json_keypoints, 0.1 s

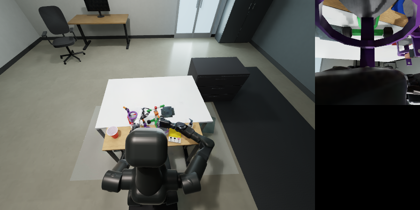R 522 -43 161, 73 36 -58, -44 90 0, 20, tips -54 94 165, -58 134 178, -50 91 113, -69 94 108, -86 95 101. L 578 56 224, 39 -90 -17, 83 27 48, 20, tips -4 119 151, -4 164 160, 16 107 102, 27 112 103, 43 113 105. Camera -95 -35 1141, 63 1 -78, 2 -100 0
{"right": {"points": [434.4, -86.3, 230.7, 531.2, -61.4, 161.4, 513.7, -25.3, 161.6], "thumb": [-53.7, 94.0, 164.6], "index": [-57.9, 133.7, 177.7], "middle": [-50.4, 91.4, 112.9], "ring": [-69.3, 93.9, 108.5], "little": [-86.4, 95.4, 101.3]}, "left": {"points": [530.7, 164.0, 244.6, 594.4, 60.9, 233.5, 560.8, 50.2, 213.9], "thumb": [-4.4, 118.7, 150.7], "index": [-3.6, 163.8, 159.7], "middle": [16.1, 107.2, 101.6], "ring": [26.6, 112.0, 103.3], "little": [42.7, 113.3, 105.2]}}

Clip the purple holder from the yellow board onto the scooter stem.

{"right": {"points": [438.1, -84.7, 230.6, 530.4, -50.8, 161.1, 521.7, -32.7, 161.2], "thumb": [-53.7, 93.9, 164.6], "index": [-57.9, 133.8, 177.8]}, "left": {"points": [530.9, 164.0, 244.6, 585.9, 58.1, 228.6, 569.2, 52.8, 218.9], "index": [-3.6, 163.7, 159.6]}}
